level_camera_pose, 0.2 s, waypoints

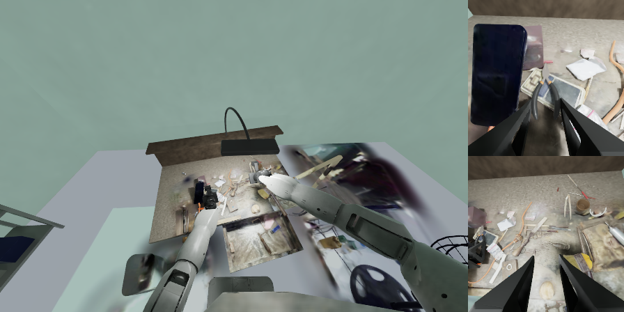R 131 753 518, -20 81 55, 97 7 25, 41. L -182 920 476, -25 60 76, 95 0 31, 47. Base. Camera 955, 0 72 69, 100 0 0
R533688379480581555597507525041 L454730369475560576595500531047 B500500500

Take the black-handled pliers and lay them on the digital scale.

R533688379480581556597507524042 L455730369475560576595500531003
